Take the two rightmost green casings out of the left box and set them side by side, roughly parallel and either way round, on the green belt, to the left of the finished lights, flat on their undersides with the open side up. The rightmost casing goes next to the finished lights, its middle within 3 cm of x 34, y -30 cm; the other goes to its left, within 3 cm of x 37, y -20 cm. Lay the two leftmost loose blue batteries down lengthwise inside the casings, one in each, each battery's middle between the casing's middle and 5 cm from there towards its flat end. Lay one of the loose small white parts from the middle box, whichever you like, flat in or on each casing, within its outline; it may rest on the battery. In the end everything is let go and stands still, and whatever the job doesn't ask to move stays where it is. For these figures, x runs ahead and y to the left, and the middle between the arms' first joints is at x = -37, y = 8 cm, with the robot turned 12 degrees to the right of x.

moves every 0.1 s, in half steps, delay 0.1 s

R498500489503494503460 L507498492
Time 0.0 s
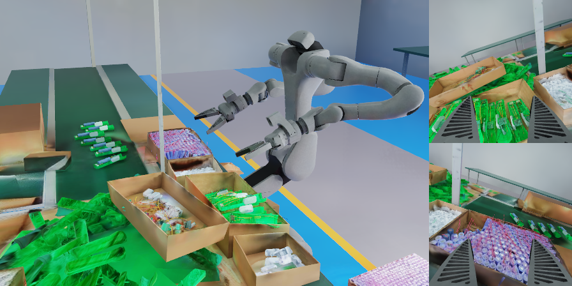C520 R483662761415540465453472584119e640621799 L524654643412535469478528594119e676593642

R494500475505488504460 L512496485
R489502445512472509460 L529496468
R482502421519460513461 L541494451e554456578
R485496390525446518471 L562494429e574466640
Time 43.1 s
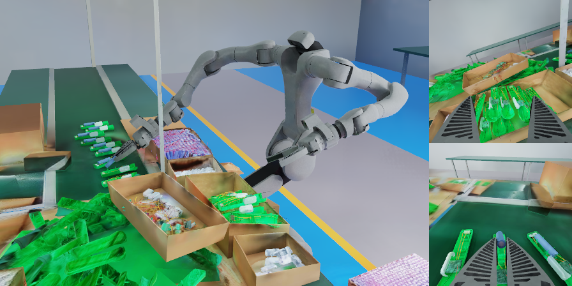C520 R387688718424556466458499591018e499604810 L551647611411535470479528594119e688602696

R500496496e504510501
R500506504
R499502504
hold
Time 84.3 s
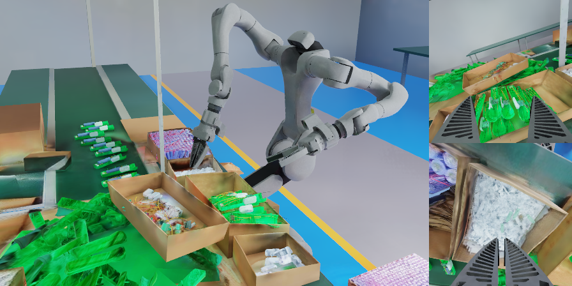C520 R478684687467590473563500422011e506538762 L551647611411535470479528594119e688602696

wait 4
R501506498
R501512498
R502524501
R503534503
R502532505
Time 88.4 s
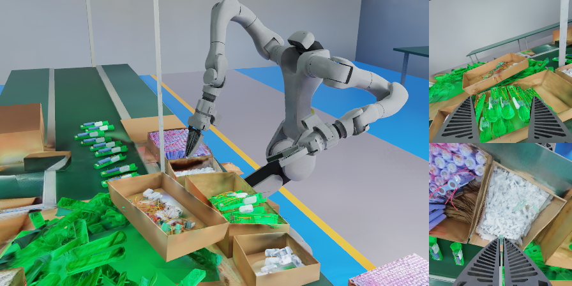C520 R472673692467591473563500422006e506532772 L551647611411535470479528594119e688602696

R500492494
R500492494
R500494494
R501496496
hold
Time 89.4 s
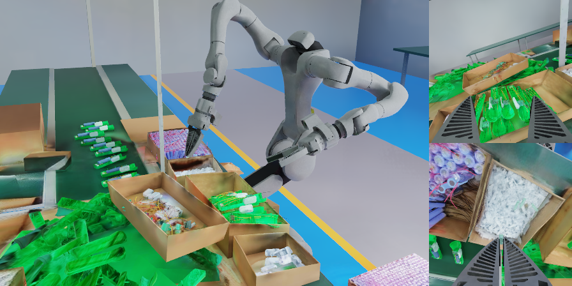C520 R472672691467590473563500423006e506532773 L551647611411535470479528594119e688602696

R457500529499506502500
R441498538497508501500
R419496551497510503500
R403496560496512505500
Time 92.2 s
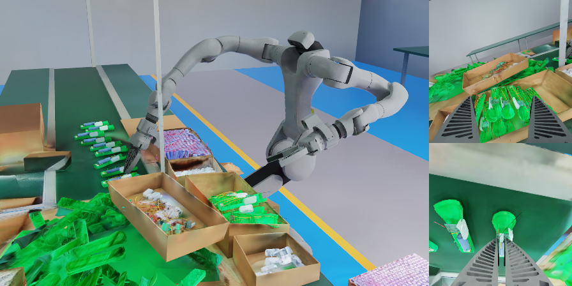C520 R404696699457587475550500413011e491578773 L551647611411535470479528594119e688602696

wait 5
R500490500
R500482500
R498456499
R497434503
R514420507499496502500
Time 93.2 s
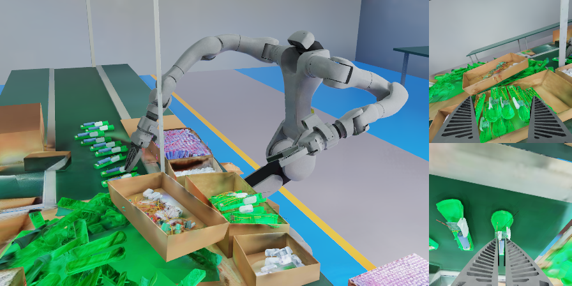C520 R405690699457587475550500414011e492572775 L551647611411535470479528594119e688602696

R534416511500490500500
R565424520502478501500
R592436528501470503500
R607446516500468500500e522424579
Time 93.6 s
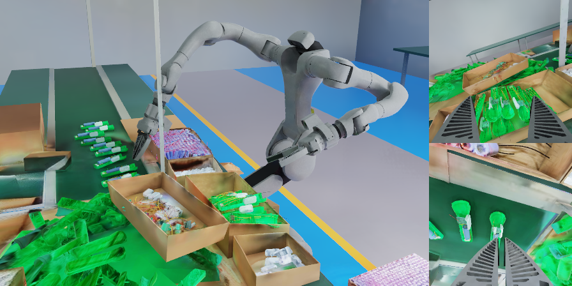C520 R417679702461588471561501420011e493559781 L551647611411535470479528594119e688602696

R610452502500468500500e522446568
R613468484501468498500
R612478469501466498500
R614484452500464500500
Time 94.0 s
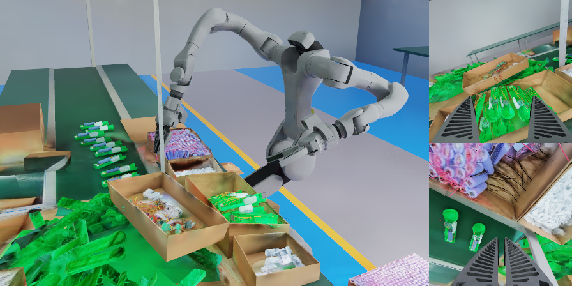C520 R444673700472589464580501441011e497547792 L551647611411535470479528594119e688602696

R615488449500464500500
R618492446501462498500
R617494447503462499500e502492484
R614500451503464499500e499500480
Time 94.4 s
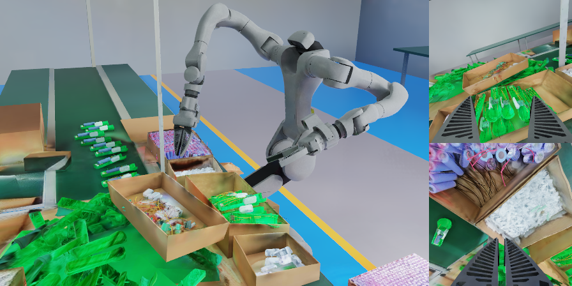C520 R466672690482589458592500461011e499543790 L551647611411535470479528594119e688602696

R611514460503468499500
R595534467503476499500
R578546469501484498500
R555550478501492498500
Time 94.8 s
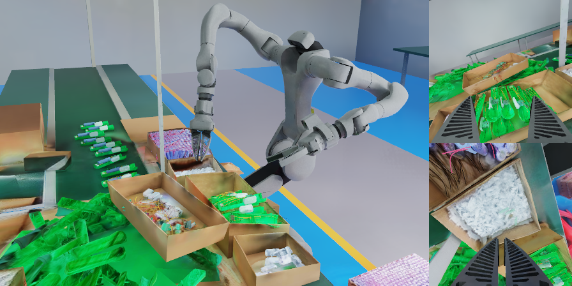C520 R488677681492590457598500482011e498545783 L551647611411535470479528594119e688602696

R540548483501496498500
R525536490
R515524493
R504510495
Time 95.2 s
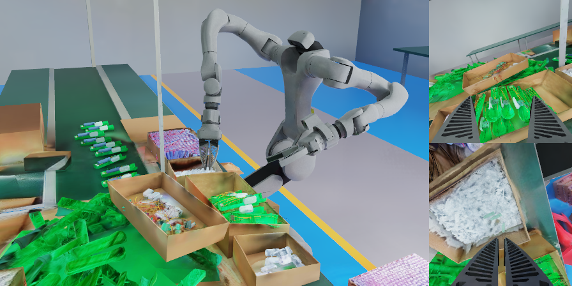C520 R494684679494590457599499484011e496549779 L551647611411535470479528594119e688602696

hold
R497498497
hold
hold
hold
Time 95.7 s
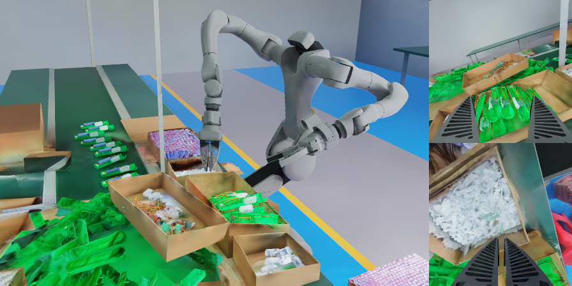C520 R494684678494590457599499484011e496550778 L551647611411535470479528594119e688602696

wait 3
R500506500
R502512501
R503526503500502500500
R502536505
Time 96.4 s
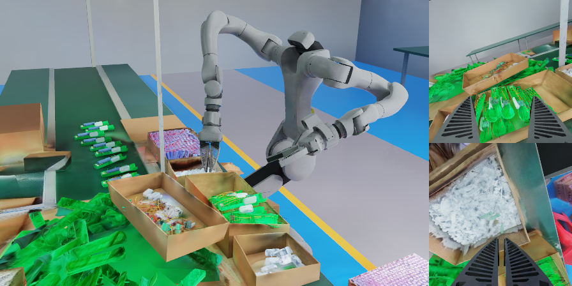C520 R494686678493590457599499484011e496551778 L551647611411535470479528594119e688602696

R504534506
R503526503502502501500
R500518504
R502516505
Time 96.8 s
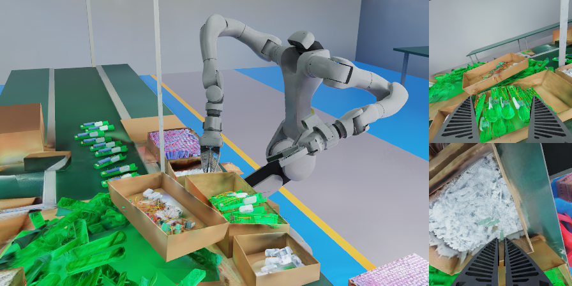C520 R494691678492590457598500483011e494555776 L551647611411535470479528594119e688602696

R500514504
R500512506
R499508504
R499506504
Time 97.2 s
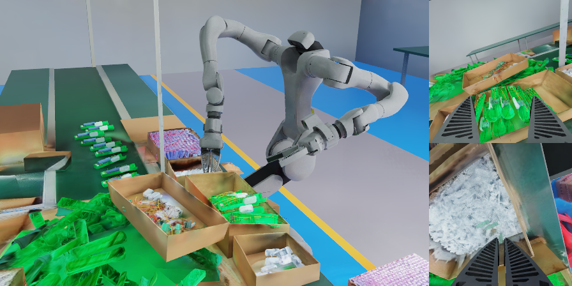C520 R495693678492590457598500482011e494556776 L551647611411535470479528594119e688602696

R499506504
R499504504
R498504506
R498504506
R498502506
R499502504
R499502504
R500502504
R500502504
R499502504
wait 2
R500502504
R500502504
hold
R499502504
R499502504
R499502504500500500495
R500502504500500500495
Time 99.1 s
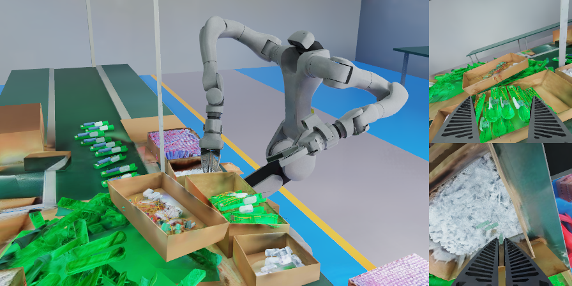C520 R494693678492590457598500482006e494556776 L551647611411535470479528594119e688602696

R503502503501500498495
R504502501501500498495
R504502501501500498495
R503492503500500500507
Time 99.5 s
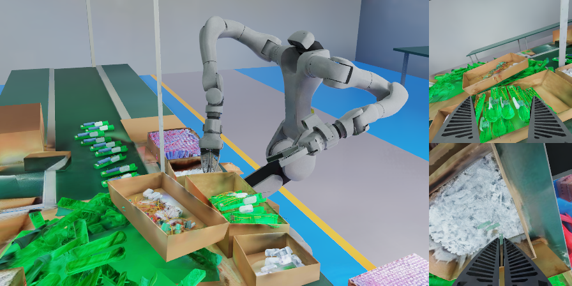C520 R494693678492590457598500482006e494556776 L551647611411535470479528594119e688602696

R501480503
R494450504
R482422502
R471412504
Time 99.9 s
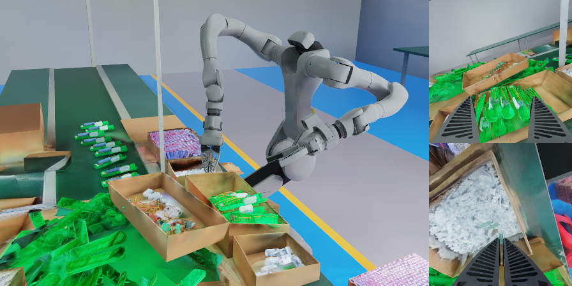C520 R494688680493590458598499482006e495552778 L551647611411535470479528594119e688602696

R465414508
R471434504
R481454499
R491474497e501496513
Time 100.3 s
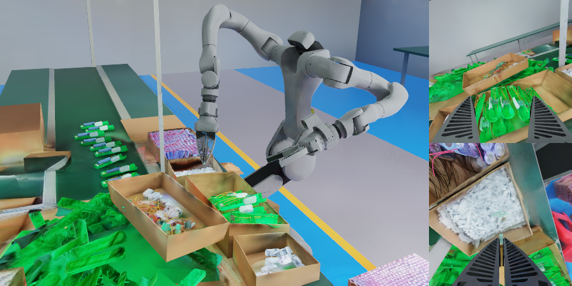C520 R489675683493590458598500482006e498544784 L551647611411535470479528594119e688602696

R494486493e499504508
R496492494
R498494495
R498494495
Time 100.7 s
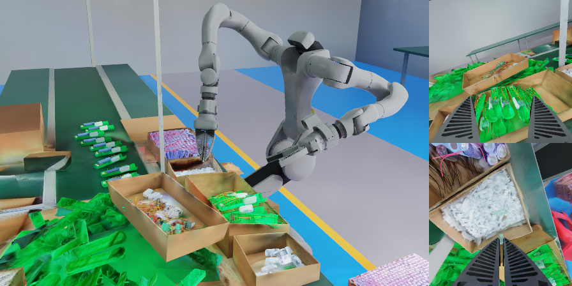C520 R489673683493590457598500482006e498544785 L551647611411535470479528594119e688602696

R498494493
R498496495
R499498497
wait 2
R488498504500504500500
R479498511500508500500
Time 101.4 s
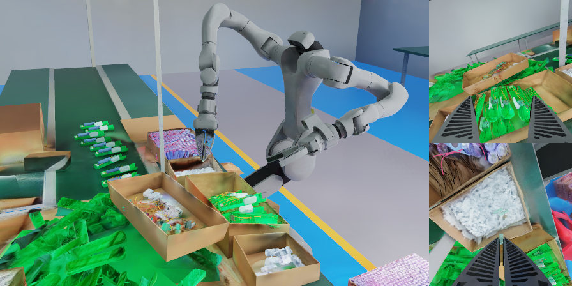C520 R488673682492590457598500482006e498544786 L551647611411535470479528594119e688602696

R452498531500520500500
R430498546499528502500
R406494559497538503500
R393494569495544502500
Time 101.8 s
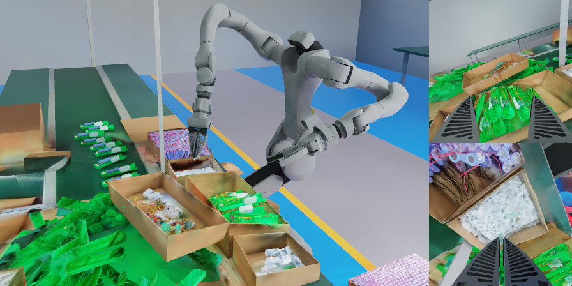C520 R475673691483590459593501464006e498545793 L551647611411535470479528594119e688602696

R385492575495546502500e501524566
R383492574496546500500e501530560
R384500577496546499500
R382506576497544501500
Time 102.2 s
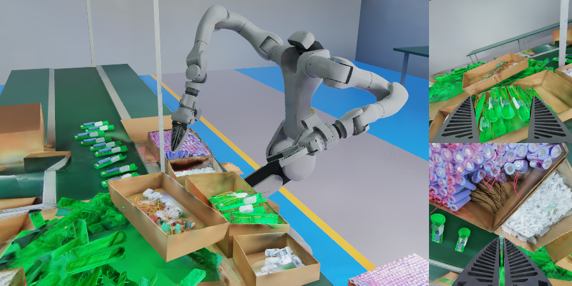C520 R450671706469588464577501436006e498548803 L551647611411535470479528594119e688602696

R380508564497538501500
R378510559497534501500
R377516557498530499500e484546498
R378520553498528499500e481552489
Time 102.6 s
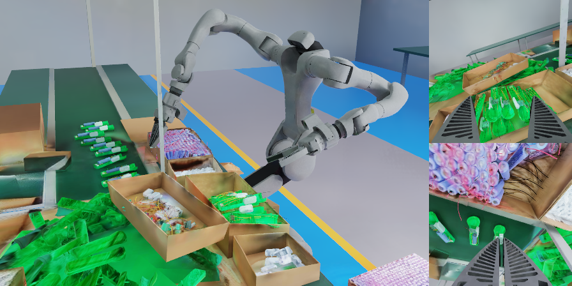C520 R424671718459586471559501419006e497554804 L551647611411535470479528594119e688602696

R388538544499524497500
R396550532499520497500
R425576513501512498500
R449596498
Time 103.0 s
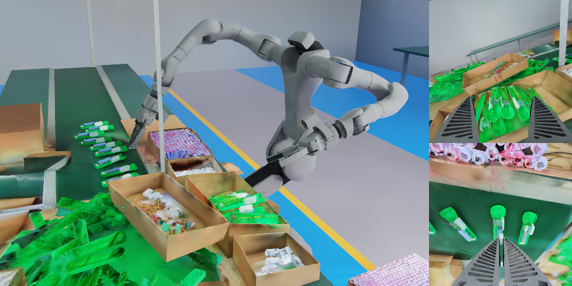C520 R401679725454586477546500411006e493566798 L551647611411535470479528594119e688602696

R477590492
R493576495e494564481
R501550496e498544493
R507540505
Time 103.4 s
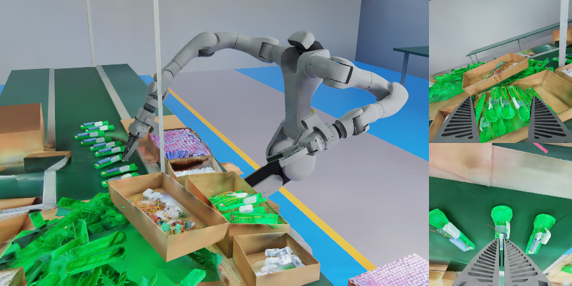C520 R397693724455586477546500411006e491577792 L551647611411535470479528594119e688602696

R506524502
R503514497
R503506497
R503504497
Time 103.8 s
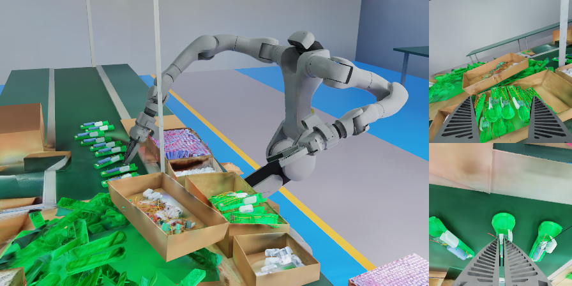C520 R398696724455587478546501411006e491580792 L551647611411535470479528594119e688602696

R503502497498500499514
R501502498498500499505
hold
hold
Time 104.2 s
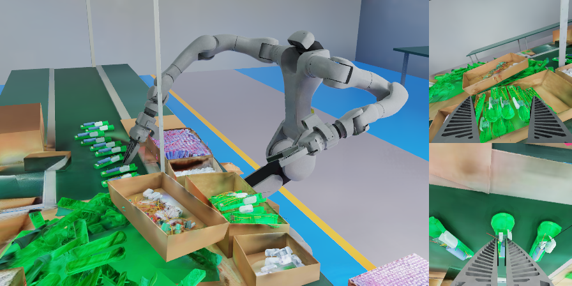C520 R398696724456587477546500411011e491580792 L551647611411535470479528594119e688602696

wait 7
R500492500
R500482500
R500458500
R500438500
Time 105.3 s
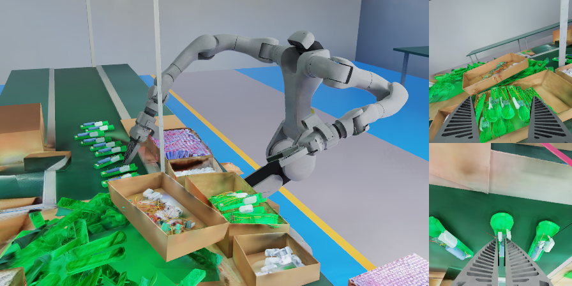C520 R398693724456587477546500411011e491577793 L551647611411535470479528594119e688602696

R510418497500500500540
R521404495500500500540
R529408491499502502530
R533418491499502502513
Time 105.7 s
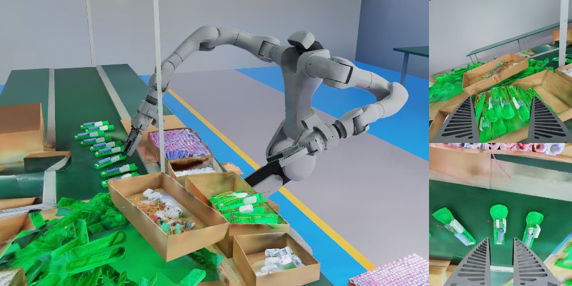C520 R403678723456587477546500411054e492568797 L551647611411535470479528594119e688602696

R524442492499500502506e509472527
R512458496e506486519
R508486507
R502492505
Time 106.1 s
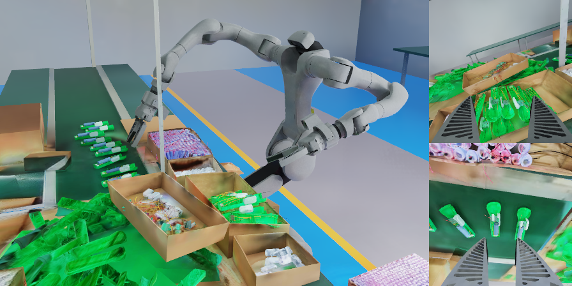C520 R407670722455586476546500411058e493563800 L551647611411535470479528594119e688602696

R499494502
R499496504
R499496504
hold
hold
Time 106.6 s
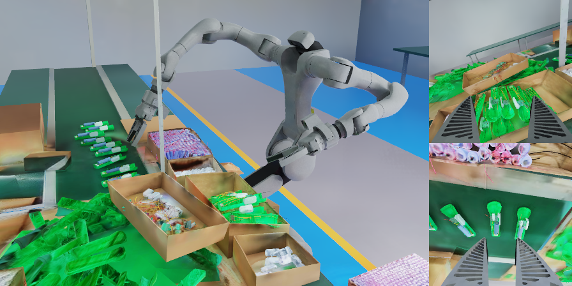C520 R406669722455586477546500411058e494563801 L551647611411535470479528594119e688602696

hold
hold
hold
hold
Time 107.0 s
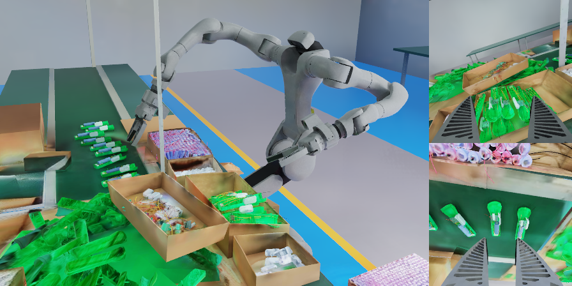C520 R406669722455586477546500411058e494563801 L551647611411535470479528594119e688602696

hold
hold
hold
hold
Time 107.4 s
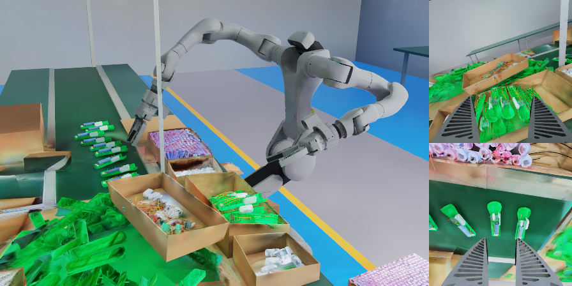C520 R407669722455586477546500411058e494563801 L551647611411535470479528594119e688602696

hold
hold
hold
hold
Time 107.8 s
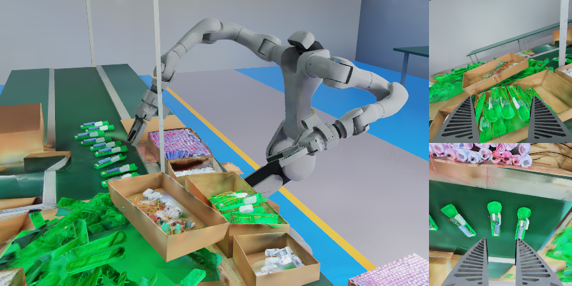C520 R407669722455586477546500411058e494563801 L551647611411535470479528594119e688602696

done
